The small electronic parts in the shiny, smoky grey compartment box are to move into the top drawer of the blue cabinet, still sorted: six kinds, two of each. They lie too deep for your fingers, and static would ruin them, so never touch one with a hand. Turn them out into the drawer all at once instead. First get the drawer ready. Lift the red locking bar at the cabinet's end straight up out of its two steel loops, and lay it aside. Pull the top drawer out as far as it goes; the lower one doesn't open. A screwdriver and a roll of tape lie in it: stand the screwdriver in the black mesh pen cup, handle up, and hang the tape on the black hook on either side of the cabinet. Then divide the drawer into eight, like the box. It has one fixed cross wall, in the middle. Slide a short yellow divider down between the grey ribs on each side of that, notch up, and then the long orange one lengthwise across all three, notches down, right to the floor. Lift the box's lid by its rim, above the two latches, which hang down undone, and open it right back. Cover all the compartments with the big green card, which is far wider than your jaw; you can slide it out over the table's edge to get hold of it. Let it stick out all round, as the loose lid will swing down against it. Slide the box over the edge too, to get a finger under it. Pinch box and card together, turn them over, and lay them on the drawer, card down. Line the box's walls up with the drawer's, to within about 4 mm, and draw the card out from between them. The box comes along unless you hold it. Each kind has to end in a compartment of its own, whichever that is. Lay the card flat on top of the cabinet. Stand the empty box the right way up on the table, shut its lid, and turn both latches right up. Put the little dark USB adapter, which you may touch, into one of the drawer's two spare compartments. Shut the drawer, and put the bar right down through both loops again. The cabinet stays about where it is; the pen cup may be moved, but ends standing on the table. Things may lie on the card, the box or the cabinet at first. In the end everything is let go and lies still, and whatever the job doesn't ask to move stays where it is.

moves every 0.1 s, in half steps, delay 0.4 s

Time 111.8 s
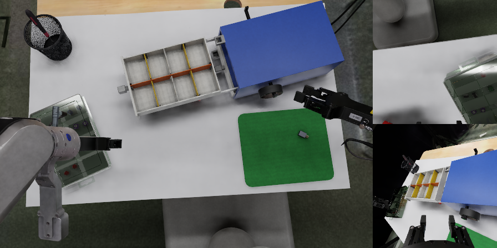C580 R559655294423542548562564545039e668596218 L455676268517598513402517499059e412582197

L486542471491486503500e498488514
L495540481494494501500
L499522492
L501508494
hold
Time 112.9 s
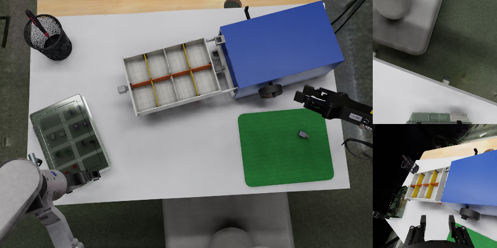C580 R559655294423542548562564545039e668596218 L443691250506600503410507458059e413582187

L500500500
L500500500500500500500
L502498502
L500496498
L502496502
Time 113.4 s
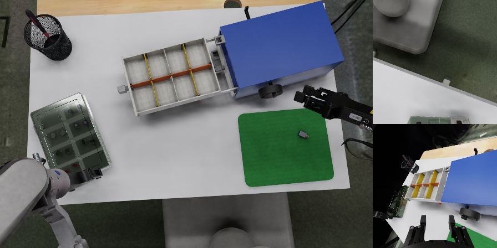C580 R559655294423542548562564545039e668596218 L442693250506600504410507458059e413582190

hold
hold
L507498495
L512498488500504500500
L506512489
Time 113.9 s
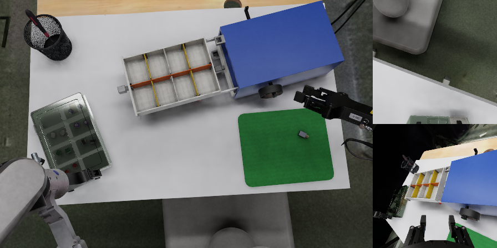C580 R559655294423542548562564545039e668596218 L442693250507600503410507458059e413582189

L503524492
L500526498
L498522502
L495514507
L494506511
L497502506
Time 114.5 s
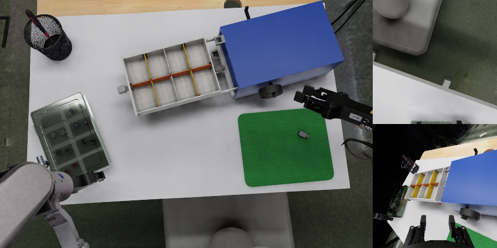C580 R559655294423542548562564545039e668596218 L444696249507600504409508459059e413582190

hold
hold
hold
L500500502500500500469
L500500502500500500469
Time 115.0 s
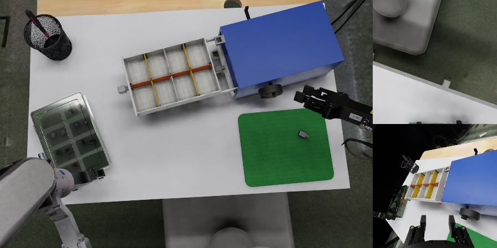C580 R559655294423542548562564545039e668596218 L443698251506600503409507459059e412583193

L500500502500500500480
L500500500500500500489
L500500500500500500489
L500500500500500500489
hold
hold
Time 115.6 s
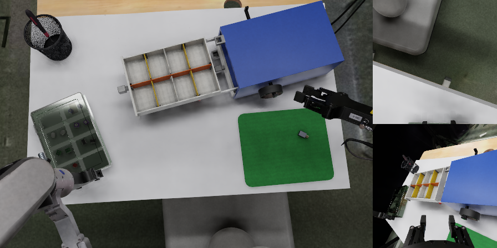C580 R559655294423542548562564545039e668596218 L443698251506600503409507459039e412583193

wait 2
L504498499500492500490
L509498497500482500490
L513498494500476500490
L515498492500472500490
L516500490500470500490
L516500488500468500490
L518500489498468500490
L518502489498468500490
L518502491500468500490
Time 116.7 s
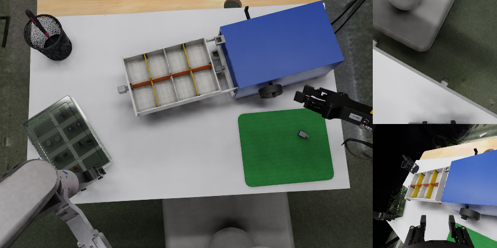C580 R559655294423542548562564545039e668596218 L446697250505600505421507439039e413582193

L518500489500470500490
L518500489500470500490
L520500489498468500490
L520500489498468500490
L520500491500470500490
